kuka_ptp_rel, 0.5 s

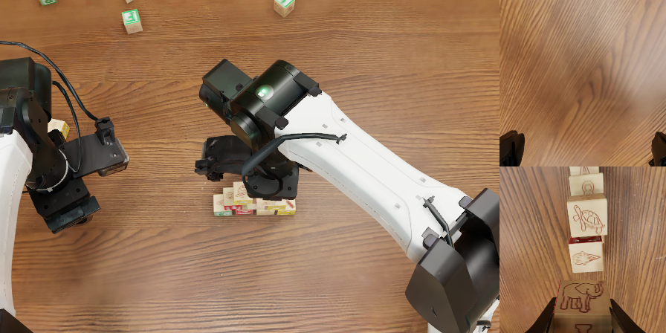R joints 42 112 100 -82 0 -42, 264 -11 148, -3 -3 -100, 100 -9 -3, 30. L joints 6 87 73 -77 -1 66, 253 280 153, -2 1 -100, -87 -49 2, 78. Camera 28 30 890, 33 -1 -94, -3 -100 0

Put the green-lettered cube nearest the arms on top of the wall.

R: PTP_REL {A1 0.42, A2 2.10, A3 -2.94, A4 4.76, A5 -0.17, A6 -0.99}
R: GRIP(17.7)
L: PTP_REL {A1 3.90, A2 -0.03, A3 0.18, A4 -0.04, A5 0.10, A6 2.21}
L: GRIP(78.5)
